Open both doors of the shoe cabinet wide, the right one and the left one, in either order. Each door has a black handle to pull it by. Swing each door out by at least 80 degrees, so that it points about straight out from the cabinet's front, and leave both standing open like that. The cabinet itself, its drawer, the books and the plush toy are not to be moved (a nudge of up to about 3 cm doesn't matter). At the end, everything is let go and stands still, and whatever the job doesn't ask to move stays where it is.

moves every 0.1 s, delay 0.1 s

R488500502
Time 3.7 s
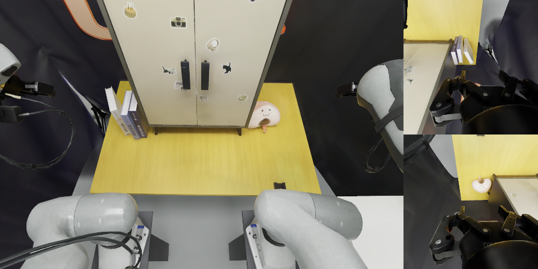C560 R618637366499588548400498501087e568583225 L374634365499587549400498501087e421584222

R475500504
R452499508500500500492
R440498509501500499492
R433498510501501499488
R434499509
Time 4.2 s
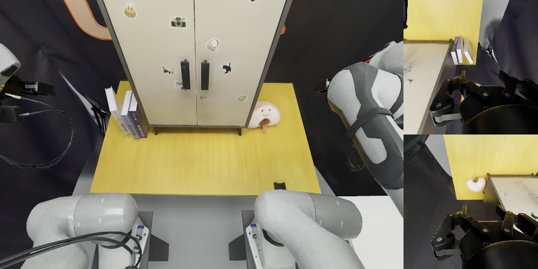C560 R591636371500587549400499501076e566585223 L374634365499587549400498501087e421584222

R436498509501500500491
R435497510501500500495
R436498509501501500491
R435498509500501500495
R436498511500500500490
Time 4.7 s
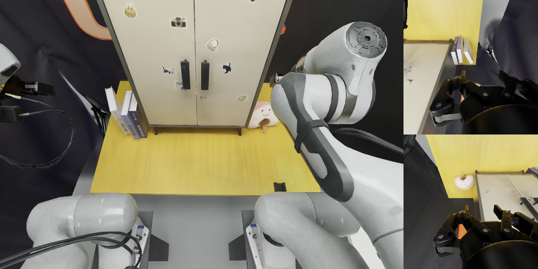C560 R561635375500587550400499502064e565584223 L374634365499587549400498501087e421584222

R435498512500500500495
R436498512500501499490
R436499512500501499495
R436499514500500500494
R436500515
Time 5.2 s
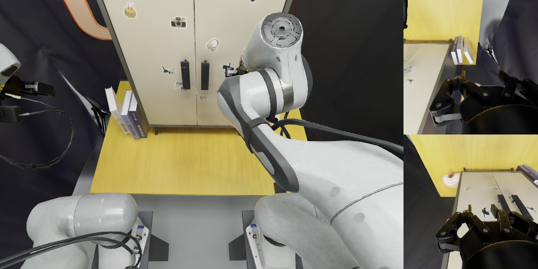C560 R528634380501587550400500501053e561577234 L374634365499587549400498501087e421584222

R440501517
R444501518
R461502517
R473502514
R490500507
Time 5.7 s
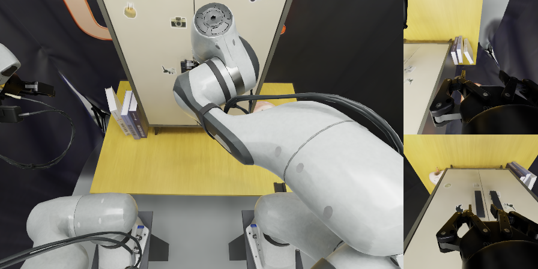C560 R503635388500587550400500501053e555571247 L374634365499587549400498501087e421584222

R496500502
hold
hold
R502506509
R502511518
R500518528
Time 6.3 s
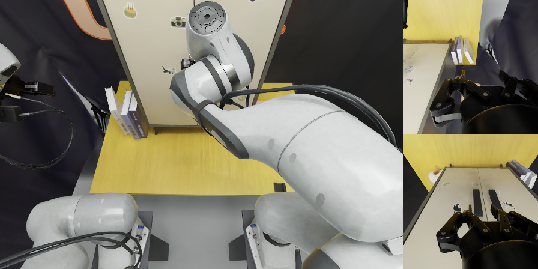C560 R503637391501587550400500501053e554569252 L374634365499587549400498501087e421584222

R498519531
R498514525
R499511520
R499506512
R499505508
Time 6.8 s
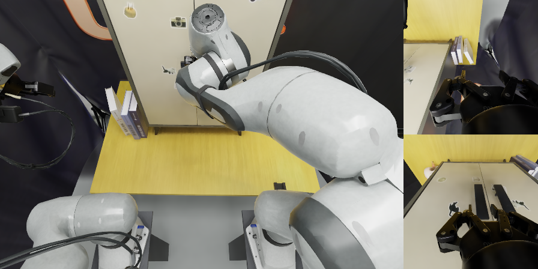C560 R503644403501587550400500501053e552567264 L374634365499587549400498501087e421584222

R499502503500500500460
R499501501500500500460
R499500501500500500460
R499500501500500500460
R501500495500498500468
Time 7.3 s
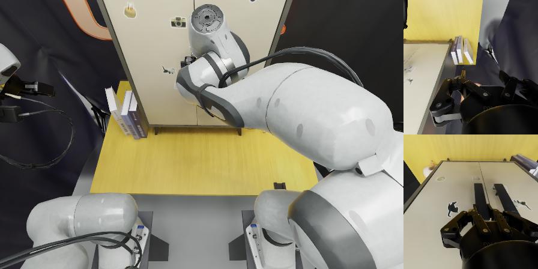C560 R503644403501587550400500501031e553567264 L374634365499587549400498501087e421584222

R502500490500494500468
R505500477500487500468 L512500503
R507500469500483500490 L524500505
R513500461500479500490 L546500509500500500492
R516500458500477501490 L557499510501500499492
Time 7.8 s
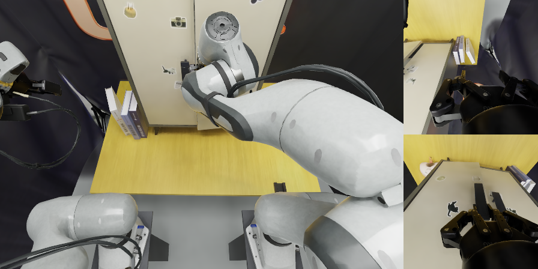C560 R506644390488587548403501474032e562569252 L387634368499587549400498502082e422585221

R521500458500476501490 L565499511501500499489
R524500460500477501490 L563499510
R528500464500477501490 L562499509500499500491
R531500465500477501490 L562499509500499500495
R534500468499477501490 L562499510500500500491
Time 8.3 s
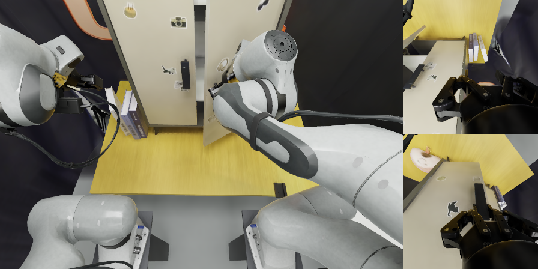C560 R519644371469587539423501436031e581578236 L419634372500587550400499502069e423585221

R536500471499477501490 L562500511500500499495
R539500475499476501490 L562500512500500499490
R540499478500477501490 L562499511500500499495
R541499483500477501490 L562499512500500500490
R542499486499477501490 L561499513500500500495
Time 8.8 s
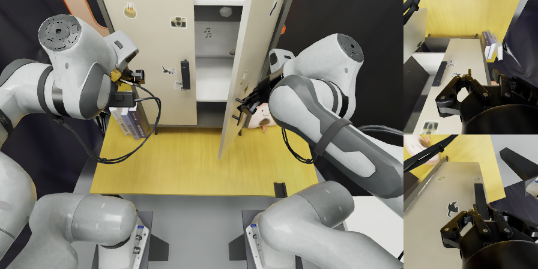C560 R539644359455587522457501410031e596587229 L452633378501587550400499503056e425579229

R544499490499476500490 L561500516500499500494
R544499493499477500490 L561500517
R539499498499480500490 L557502519
R534499500499482501490 L552502521
R524499501499487501490 L535502519
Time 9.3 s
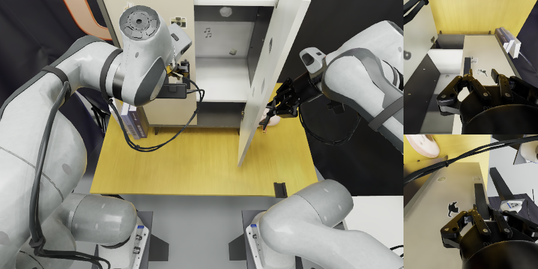C560 R559644357450587504492501400031e603588233 L481634386501587550400500502053e430572242

R517499502499491500490 L525501515
R507499501500496500490 L509500507
R502499501 L503500502
hold
hold
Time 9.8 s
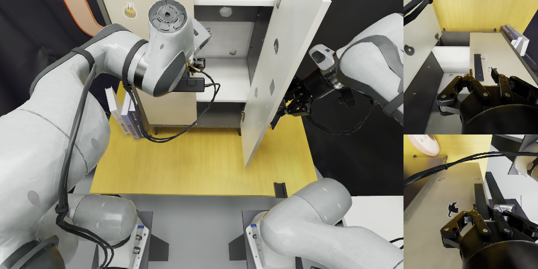C560 R562644357450587501498500400031e605587236 L485634389501587550400500502053e433569249

hold
hold
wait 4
R499499500500500500521 L500506509
R499499500500500500521 L500512518
R499499500500500500521 L502518529
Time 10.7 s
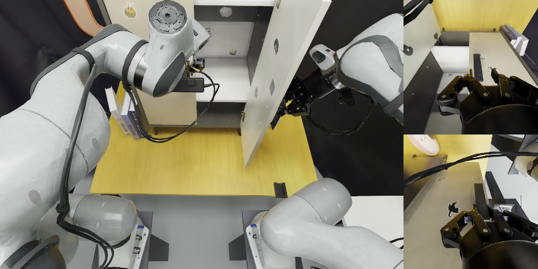C560 R562644358450586502498501400037e605587236 L484637391500587550400499502053e434568252

R500501498499500499515 L503519532
R510498498499500499506 L502514526
R519492499 L502511520
R532484499 L502505512
R537480498 L502504508
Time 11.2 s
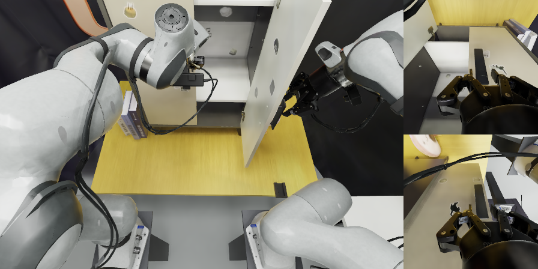C560 R568640357450587502497501400053e605587236 L485644403500587550400499502053e436566264

R535482499 L501502504500500499460
R529485499 L500501502500501499460
R514494500 L501500501500501500460
R504499500 L501500500500500500460
R499502500 L499500494500503500468
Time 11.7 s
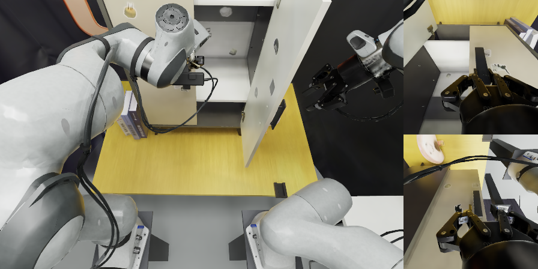C560 R579634357450587501498500400053e605587237 L485644404501587550400500503032e435566263

L498500489500506500468
L494500477500513500468
L492500469500516500490
L486500462500521499490
L482500459499523499490
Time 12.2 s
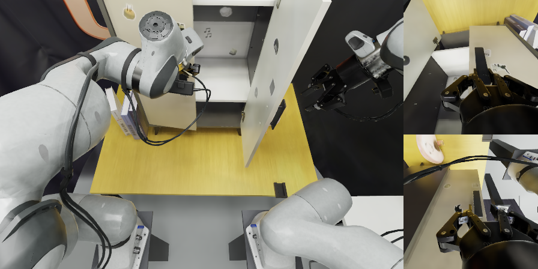C560 R579634357450587501498500400053e605587237 L481644390514587548404499529032e427569253

L477500459499524499490
L475500462499523499490
L472500466500523499490
L469500467500524499490
L465500470500524499490
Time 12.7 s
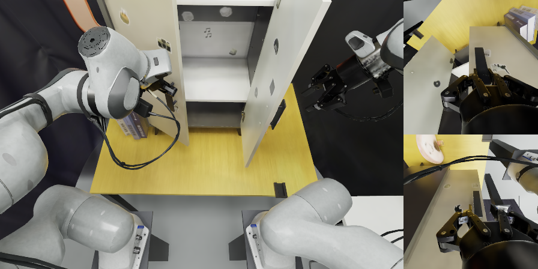C560 R579634357450587501498500400053e605587237 L468644372533587538426499567032e408577237

L463500473499523499490
L461500478499523499490
L460500480499523499490
L458500485499523499490
L457499488499523500490
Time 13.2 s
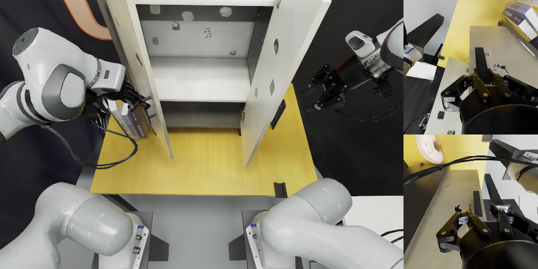C560 R579634357450587501498500400053e605587237 L450644362545586522457500590032e395585231

L456499492499523500490
L455499495500523500490
L460499499499521500490
L464499501499518500490
L475499503499513500490
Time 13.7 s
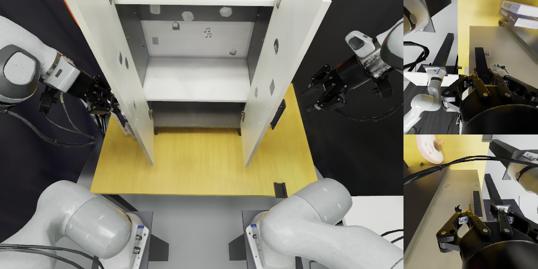C560 R579634357450587501498500400053e605587237 L427644359550587502496500600032e387585237

L483499503499509500490
L492499502500504500490
L497499501
hold
hold
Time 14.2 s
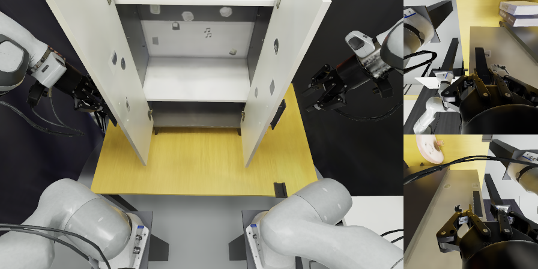C560 R579634357450587501498500400053e605587237 L424644360550587499502500600032e385584241

L500499501500500500521
L500499501500500500521
L500499501500500500521
L501500500500500500514
L492496499499500500505
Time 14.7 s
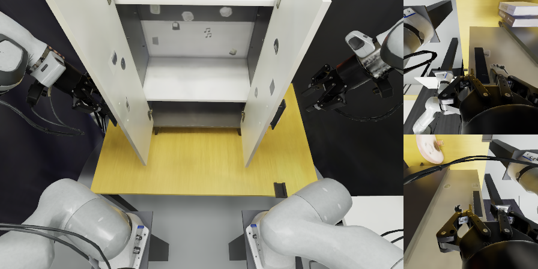C560 R579634357450587501498500400053e605587237 L424644360550587499502500600053e385584241

L483491500
L469483500
L462480500
L465482500
L471485501
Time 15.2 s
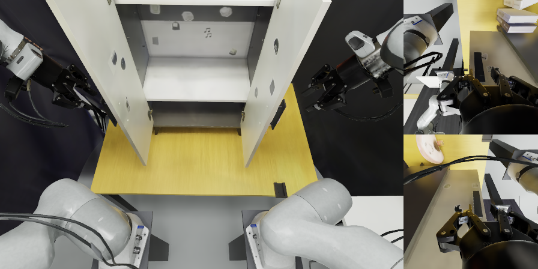C560 R579634357450587501498500400053e605587237 L410636360550586499501500600052e385584241

L486493501
L495498501
hold
hold
hold
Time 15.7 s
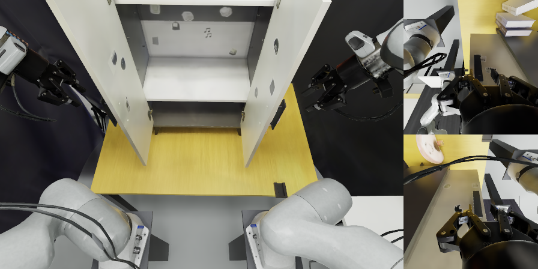C560 R579634357450587501498500400053e605587237 L407634360550587499502500600052e385583243

hold
hold
hold
hold
hold
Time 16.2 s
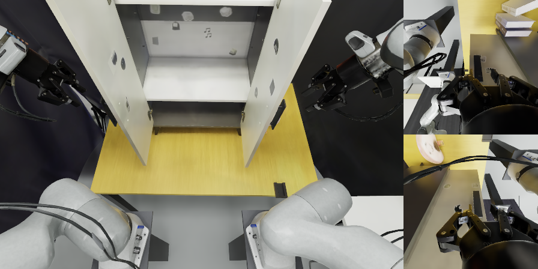C560 R579634357450587501498500400053e605587237 L407634360550587499502500600052e385583243

hold
hold
hold
hold
hold
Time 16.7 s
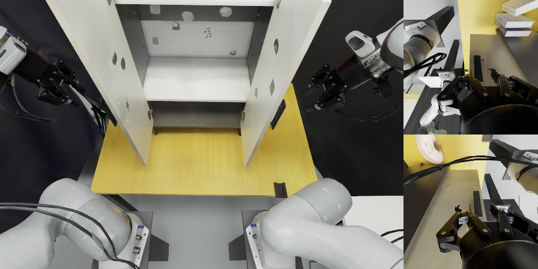C560 R579634357450587501498500400053e605587237 L407634360550587499502500600052e385583243

done
